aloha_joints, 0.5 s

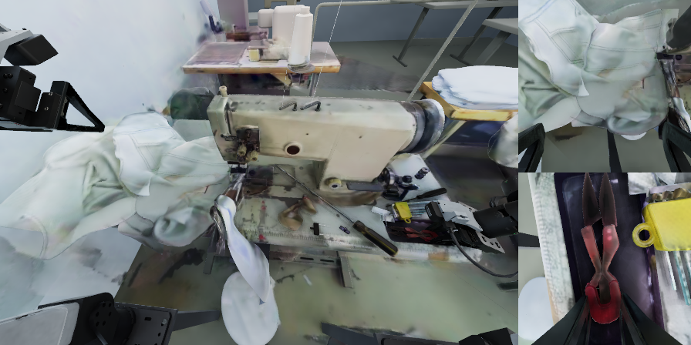R joints -36 109 61 -54 -19 -120, 249 -424 8, 4 38 -92, 99 -14 -2, 28. L joints 13 76 99 -84 7 12, 271 354 322, 49 -1 -87, 0 -100 1, 98. Camera 61 5 476, 62 9 -78, 9 -100 -5
[0.232, 1.328, 1.730, -1.471, 0.119, 0.203, 1.00, -0.632, 1.898, 1.073, -0.951, -0.331, -2.086, 0.28]

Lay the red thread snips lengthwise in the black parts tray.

[0.232, 1.328, 1.730, -1.471, 0.119, 0.203, 1.00, -0.632, 1.913, 1.075, -0.928, -0.330, -2.086, 0.22]
